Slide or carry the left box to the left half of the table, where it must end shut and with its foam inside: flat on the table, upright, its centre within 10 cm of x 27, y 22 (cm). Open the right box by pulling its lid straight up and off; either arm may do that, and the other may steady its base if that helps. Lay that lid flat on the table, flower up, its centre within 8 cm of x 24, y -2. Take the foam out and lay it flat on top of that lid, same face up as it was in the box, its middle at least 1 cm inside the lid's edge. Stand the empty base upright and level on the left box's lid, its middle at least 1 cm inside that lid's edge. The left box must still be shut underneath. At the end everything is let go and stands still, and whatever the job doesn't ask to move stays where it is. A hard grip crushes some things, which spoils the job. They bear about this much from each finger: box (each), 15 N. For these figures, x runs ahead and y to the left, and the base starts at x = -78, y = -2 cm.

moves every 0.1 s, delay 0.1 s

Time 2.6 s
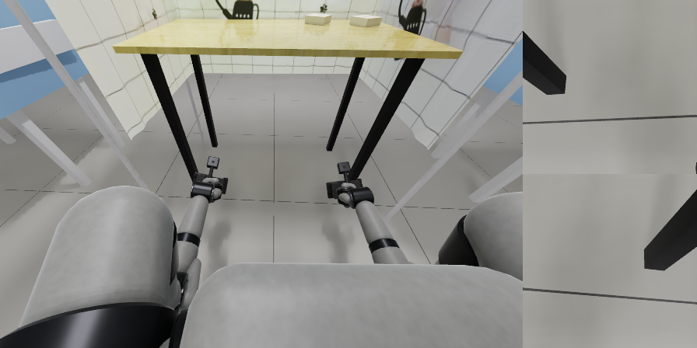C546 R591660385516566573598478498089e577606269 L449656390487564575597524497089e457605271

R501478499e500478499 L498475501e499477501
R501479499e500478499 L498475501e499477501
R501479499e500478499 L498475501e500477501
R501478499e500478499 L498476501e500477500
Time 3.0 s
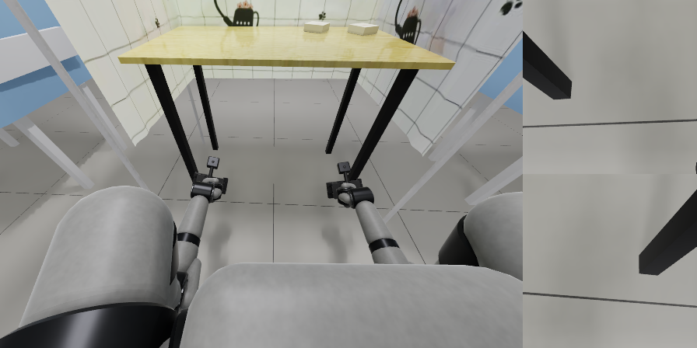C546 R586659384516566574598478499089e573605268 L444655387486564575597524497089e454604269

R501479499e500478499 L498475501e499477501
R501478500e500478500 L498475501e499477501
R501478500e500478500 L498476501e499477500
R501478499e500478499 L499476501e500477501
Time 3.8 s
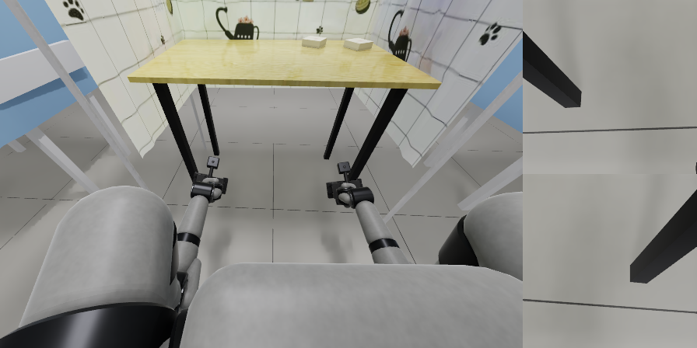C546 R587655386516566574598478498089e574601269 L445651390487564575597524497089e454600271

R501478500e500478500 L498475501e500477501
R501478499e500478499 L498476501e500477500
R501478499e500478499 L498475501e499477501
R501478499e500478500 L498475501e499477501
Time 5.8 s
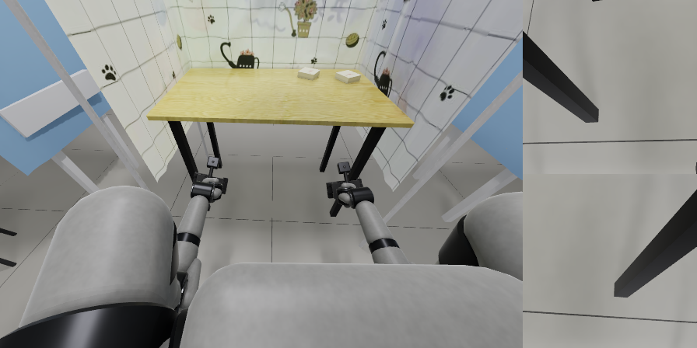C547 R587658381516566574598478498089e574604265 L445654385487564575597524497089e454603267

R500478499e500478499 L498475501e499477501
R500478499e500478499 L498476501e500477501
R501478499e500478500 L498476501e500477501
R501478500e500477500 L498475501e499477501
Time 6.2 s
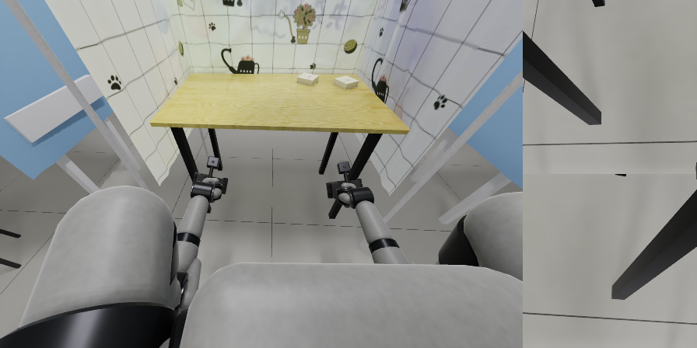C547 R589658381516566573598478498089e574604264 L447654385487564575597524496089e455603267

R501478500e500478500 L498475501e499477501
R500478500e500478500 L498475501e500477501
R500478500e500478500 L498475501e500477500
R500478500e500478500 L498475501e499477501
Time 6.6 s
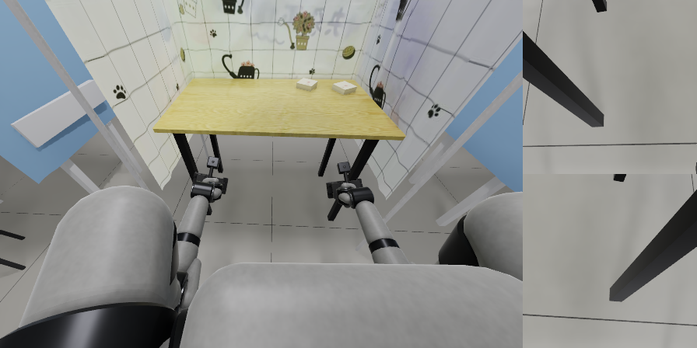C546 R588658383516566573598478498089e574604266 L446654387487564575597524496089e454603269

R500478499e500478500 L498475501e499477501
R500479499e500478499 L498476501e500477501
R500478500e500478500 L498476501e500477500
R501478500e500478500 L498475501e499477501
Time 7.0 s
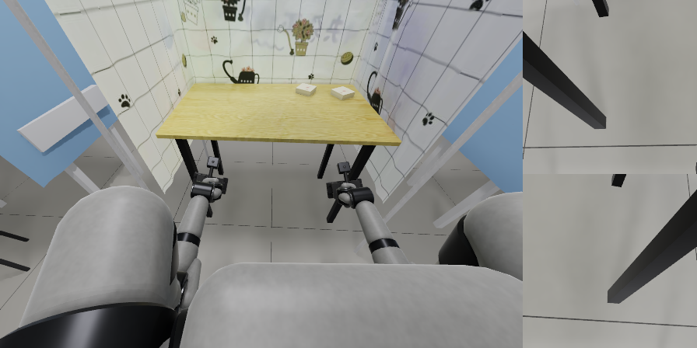C546 R590659384516566573598478498089e576604267 L448655388487564575597524497089e456604270

R500478500e500478500 L498475501e499477501
R500478499e500478500 L498475501e500477500
R500478499e500478500 L498475501e500477501
R500478500e500478500 L498475501e499477500
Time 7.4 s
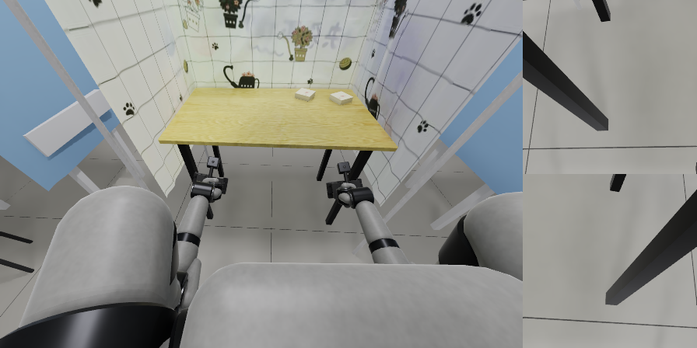C547 R586660379517566573598478498089e571605262 L444656384487564575597524496089e451605266

R501478500e500478500 L498475501e499477501
R500478500e500478500 L498476501e499477500
R500478500e500478500 L498476501e500477500
R500477500e500478500 L498476501e500477500
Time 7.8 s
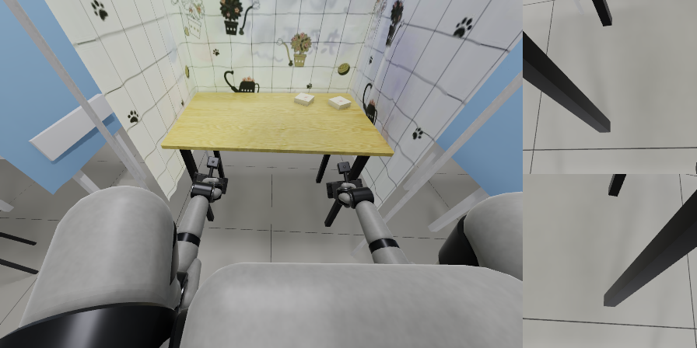C546 R594657382517566573597478497089e579604266 L452653388488564576597524496089e459603269

R500484499e500484500 L498481501e500483500
R500491500e500491500 L498488501e499490500
R500496500e500496500 L498494501e499495501
R501498500e500497500 L498495501e500497500
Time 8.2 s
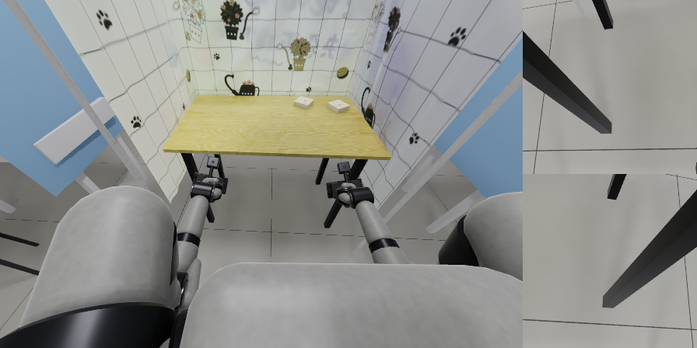C546 R585657384516566574598478498089e571603268 L443653389487564575597524497089e452602270

Re500497500 L499496501e500497500
Re500497500 L498496501e500497501
L498496501
L499497500
L499498500
L499498500
hold
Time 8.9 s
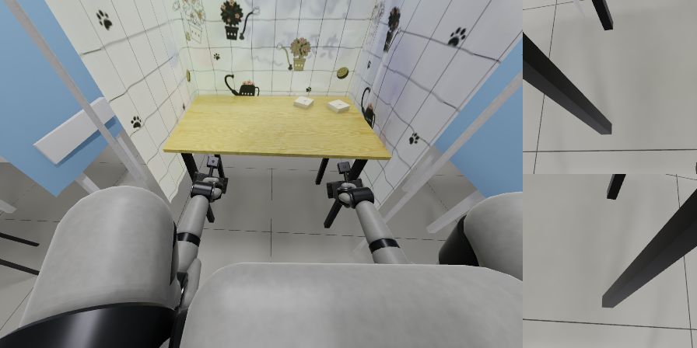C546 R585657384516566573597478498089e571602268 L443652389487564576597524497089e452601270

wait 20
R500492500e500492500 L500492500e500491500
R500484500e500485500 L500484500e500484500
R500479500e500480500 L500479500e500479500
R500478500e500478500 L500478500e500478500
R499478500e500478500 L500478500e500478500
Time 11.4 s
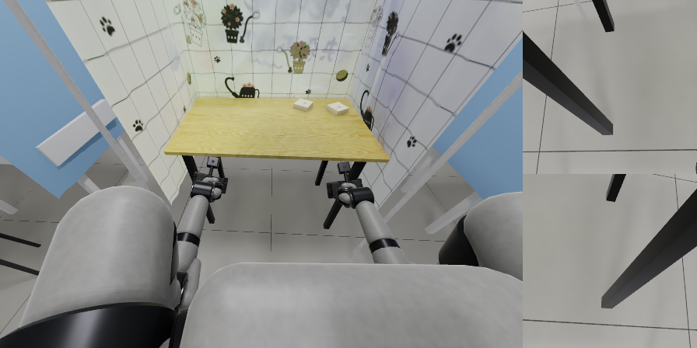C547 R586659382517566573598478498089e572605266 L444654387487564576597524496089e453604268

R500478500e500478500 L500478500e500478500
R500478500e500478500 L500478500e500477500
R500477500e500477500 L500477501e500477500
R500477500e500477500 L500477500e501477500
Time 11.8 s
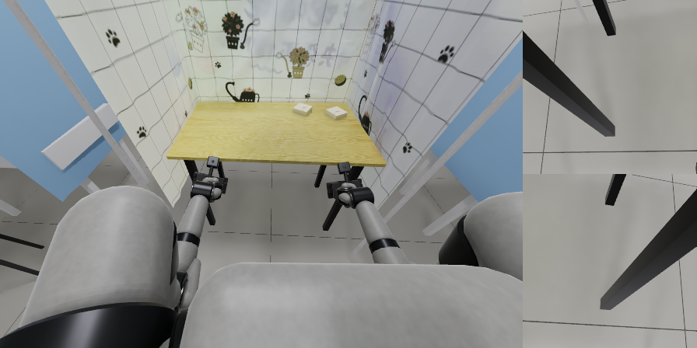C546 R589661382517566573598478497089e574607266 L447657387487564576597524496089e454606269

R500478500e500478500 L500478500e501478500
R500478500e500478500 L501478500e501478500
R500478500e500478500 L501478501e500478500
R500477500e500478500 L501477501e500477501
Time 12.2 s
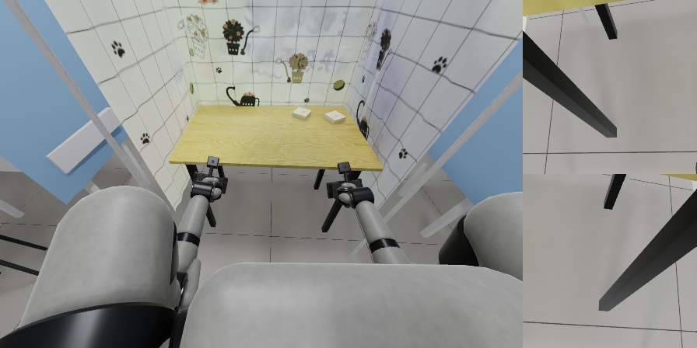C547 R588662380517566573597478497089e572608264 L446658386488564576597524495089e453607268

R500477500e500478500 L500478500e501478500
R500477500e500477500 L500478500e501478500
R500477500e500477500 L501478500e501477500
R500477500e500478500 L501478500e500477500
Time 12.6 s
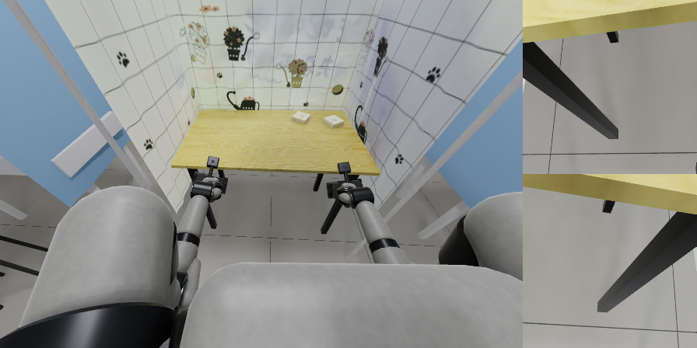C546 R586656382516566573598478498089e572602265 L444651386487564575597524497089e452601268

R500478500e500478500 L501478500e500478500
R500478500e500478500 L500478501e501478500
R500477500e500478500 L500477501e501478500
R500478500e500478500 L501478500e500477500
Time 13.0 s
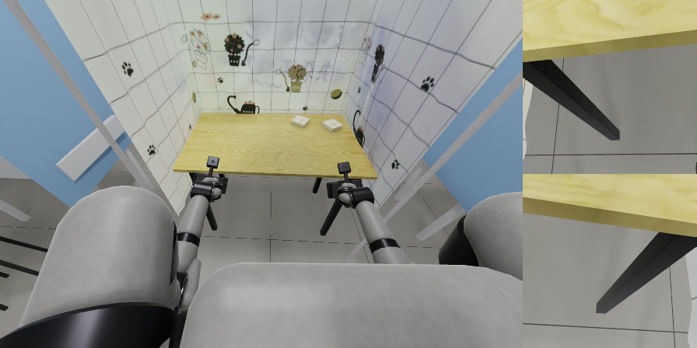C547 R592660383517566573598478497089e577606267 L450655389487564576597524496089e457605270

R500477500e500477500 L501478500e500477500
R500477500e500478500 L500478500e501477500
R500478500e500478500 L500478500e501478500
R500478500e500478500 L501478500e501478500
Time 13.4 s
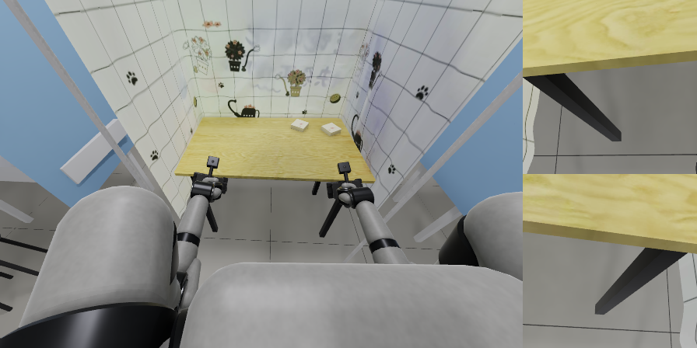C546 R587657382516566573598478498089e574602266 L445652386487564575597524497089e454602268

R500478500e500478500 L501477501e501478501
R500478500e500478500 L501478501e501478501
R500485500e500485500 L501485501e500485500
R500492500e500492500 L501492500e500492500
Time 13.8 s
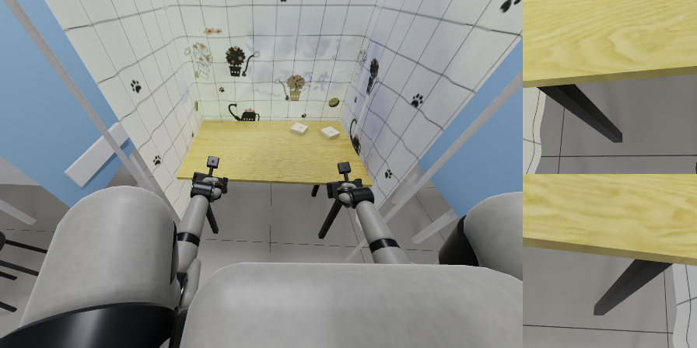C546 R589658383516566574598478499089e576604267 L447653387486564575597524497089e456603269

R500497500e500497500 L501498500e501497500
Re500499500 Le501499500
Re500499500 Le501499500
hold
hold
hold
hold
hold
R500498500
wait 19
R501499497498495499469 L500494492500500498500
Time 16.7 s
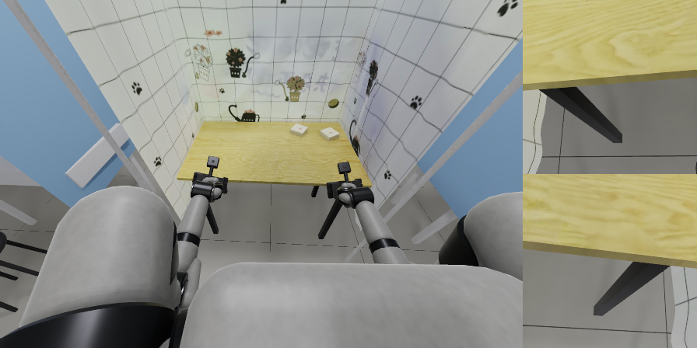C547 R588661376517566573598478498089e574606259 L446656381487564576597524496089e453606262

R501499494497489498469 L499489484500501497500
R504500488494481497482 L498483471499502494500
R505501484491476496500 L496482460497502492500
R508502480489472495500 L497477451498503491500
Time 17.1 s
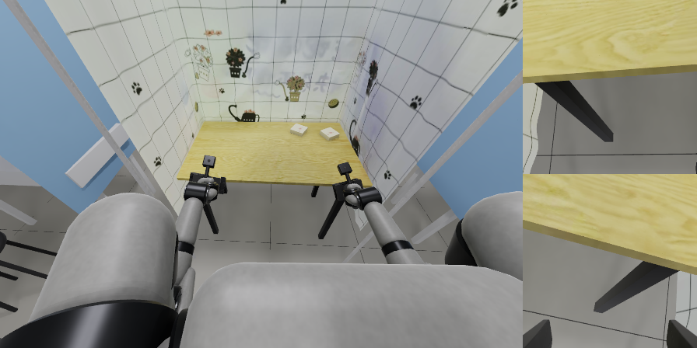C547 R588661373505569572595476517057e582604257 L445650374492564576598518496089e451608254

R509501480489470495500 L499475446498504490500
R510497483491469494500 L500480450497504491500
R510496484491468494500 L502483458497503492500
R509498482490468494500 L503488470498503494500
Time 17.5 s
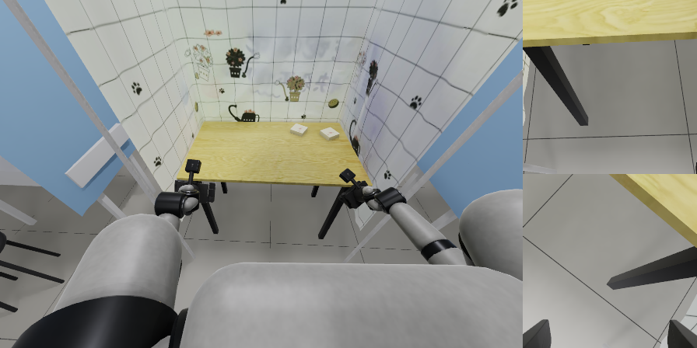C547 R590663365481580557577477559057e599593255 L443639355503566575600505492089e447609238

R512499481490469494500 L502491479499502496500
R510498482490469494500 L503497488499502497500
R510499481490469494500 L504499495
R509498482490470495500 L503500499
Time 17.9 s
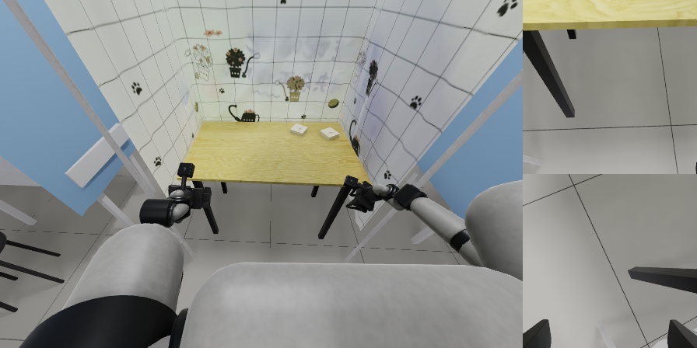C547 R593664356466588532541483589057e606582258 L443636348507566574600500491089e447609231

R509498482490470495500 L502499499
R507498485491472496500 L502499499
R503497488492475497500 L502499499
R497498492494482498500 Le492495500
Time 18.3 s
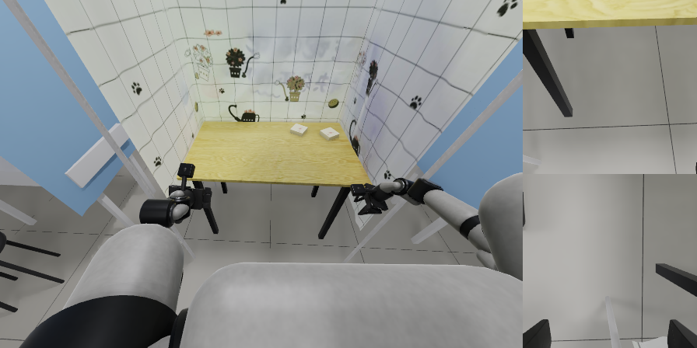C547 R598664348465594505502495600057e607577265 L443636348508567574600499490089e447609231

R496498494496487499500 Le492495500
R496499497498493500500 L497499500
R497499499 L498499501
R496499500
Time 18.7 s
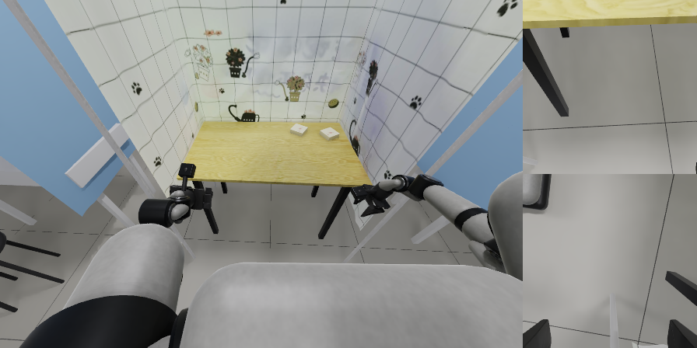C547 R598664346467594496487499599057e605576269 L444636348510567574599498489089e445609231

R497499500 L500498500
R497499500 L500498500
R497499500
R497498500
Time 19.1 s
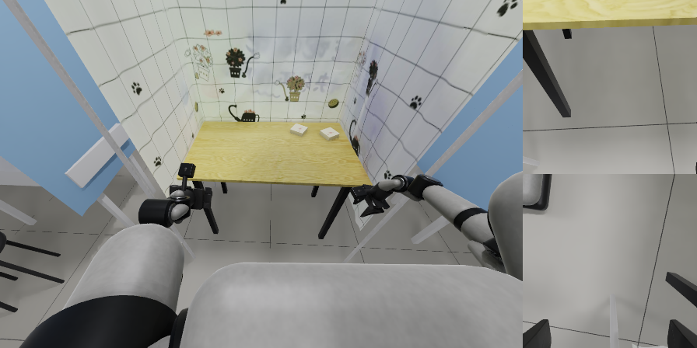C547 R598664346467594496487500599057e605576269 L444636348509567574599499489089e445609231

R499498500
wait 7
B505501500
B510501500
B515502500
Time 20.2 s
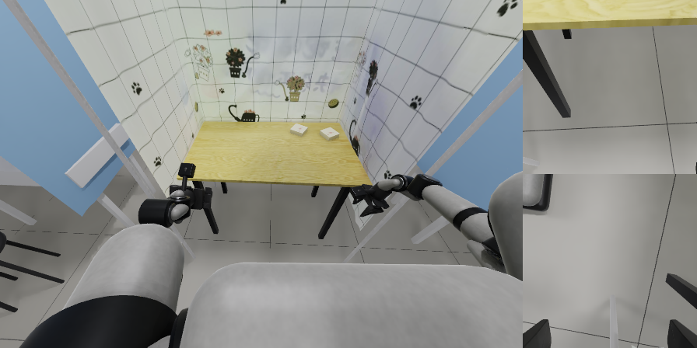C547 R598664346467594495486500599057e604576269 L444636348509567574599499489089e445608231

L500498501 B518503500
L500498501 B519503500
L500498500 B519503500
B519503500
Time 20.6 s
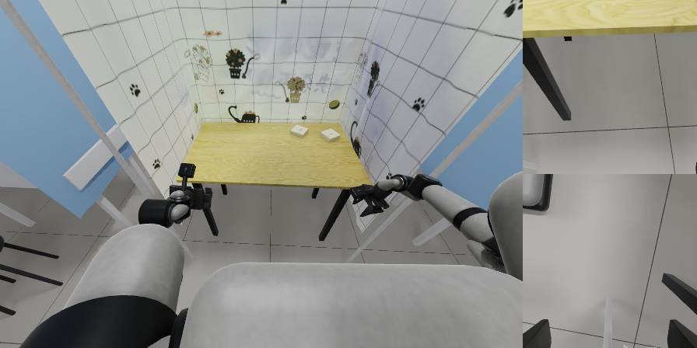C547 R592662351467594496487500599057e599574273 L438634353509567574599499489089e439606236

B519503500
L500498501 B519503500
B519503500
B519503500
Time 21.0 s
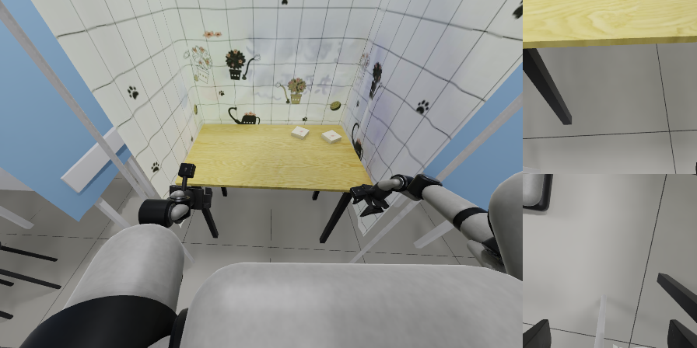C546 R596659354467594495486500599057e603572276 L442631355509567574599499489089e443604238

B519504500
B519504500
B519504500
B519503500
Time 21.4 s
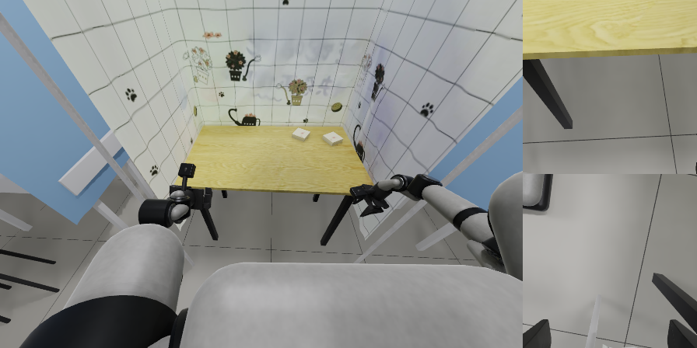C546 R598662351467594495486500599057e605575274 L445635353509567574599499490089e446607235

B519503500
B519503500
B519503500
B519503500
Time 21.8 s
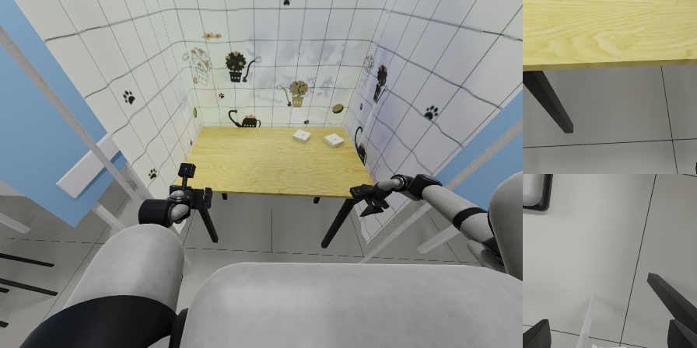C547 R597664351467594496487500599057e603576274 L443636354509567574599499488089e443608237

B519503500
B519503500
B519503500
B519503500
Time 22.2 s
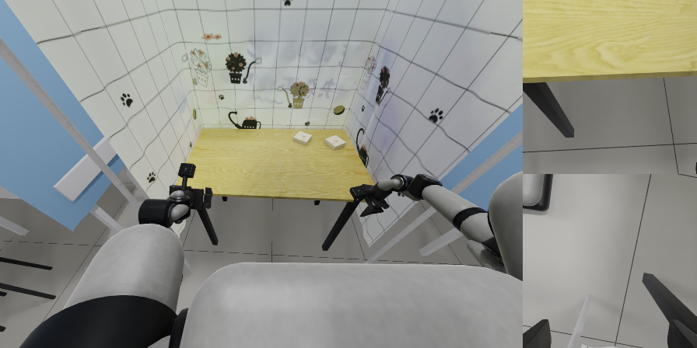C547 R595664352467594495486500599057e602577275 L442637353509567574599499490089e443609236

B519503500
B519504500
B519504500
B519504500
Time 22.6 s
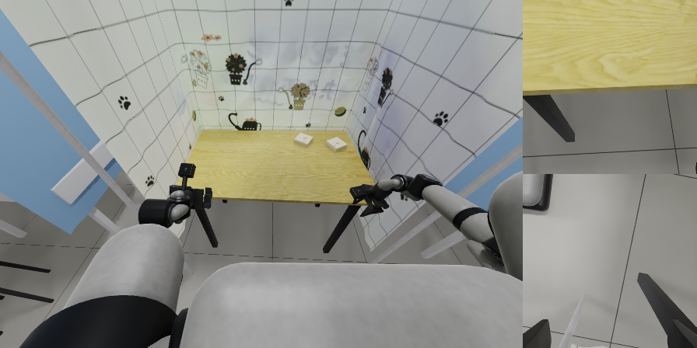C547 R598663353467594495486500599057e605576276 L444635355509567574599499490089e446608237

B519503500
B519503500
B519503500
B518503500
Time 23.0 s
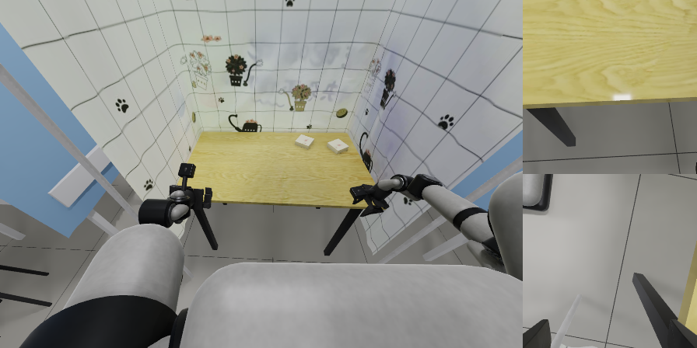C547 R600660355467594495486500599057e607572278 L446632357509567574599499489089e447604239

B518503500
B518503500
B519503500
B519503500
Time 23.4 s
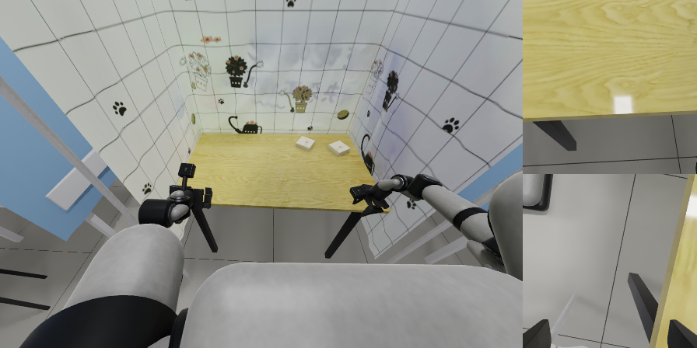C547 R598662353467594495486500599057e605575276 L444635355509567574599499489089e445607237

B519503500
B519503500
B519503500
B519503500
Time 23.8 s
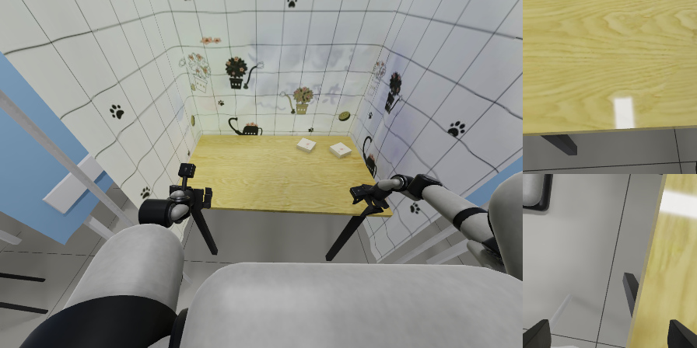C546 R598663357467594495485500599057e606576279 L445636357508567574599499490089e447608240

B519504500
B519504500
B519504500
B519503500
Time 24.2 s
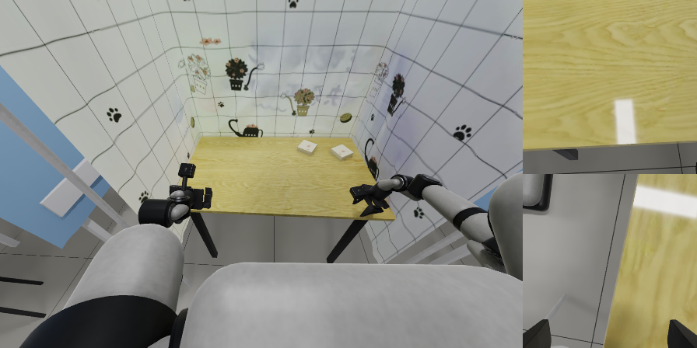C547 R599666354467594495486500599057e606578277 L445638356509567574599499489089e446610238

B519503500
B519503500
B519503500
B519503500
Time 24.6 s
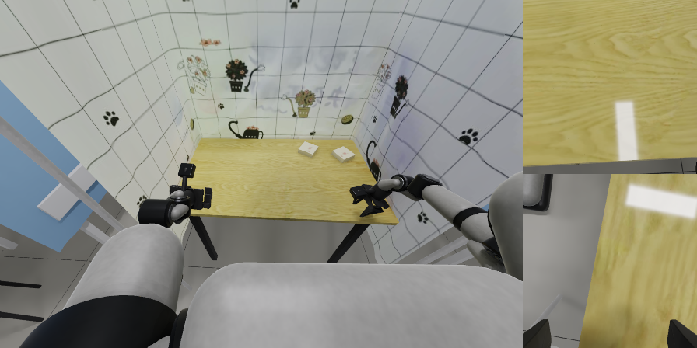C547 R595662353467594495486500599057e602575276 L441635354508567574599499490089e443607237

B519503500
B519503500
B519503500
B519503500
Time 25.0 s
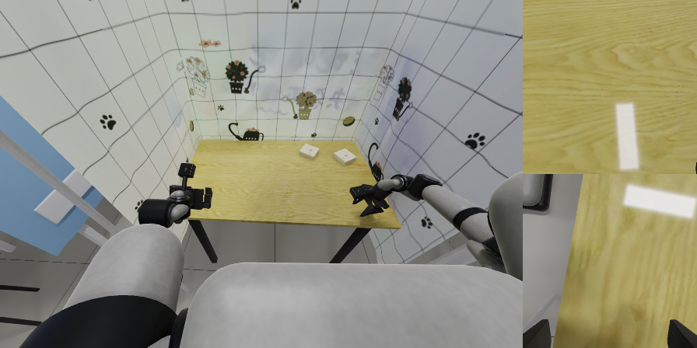C546 R595660353467594495485500599057e603573275 L441633353508567574600499490089e443605236

B519503500
B519503500
B519504500
B519504500
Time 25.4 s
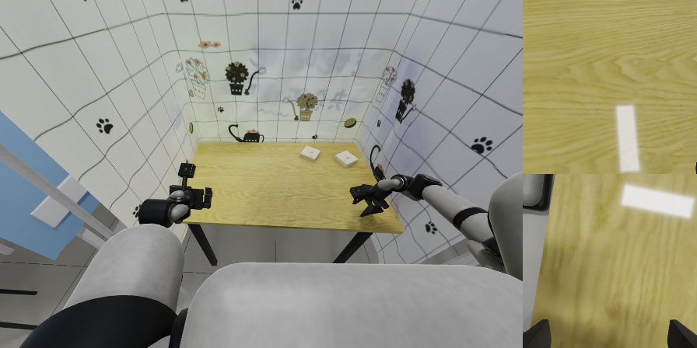C546 R598662355467594495486500599057e605574277 L444634356508567574599499490089e446607238

B519504500
B519503500
B519503500
B519503500
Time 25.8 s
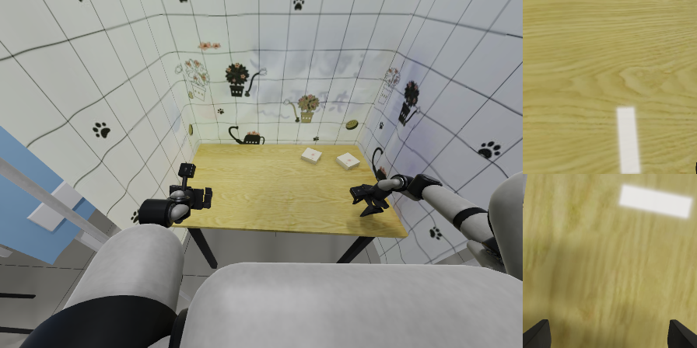C545 R598660355467594496487500599057e605573278 L445632358509567574599499488089e445605241

B519503500
B519503500
B519503500
B519503500
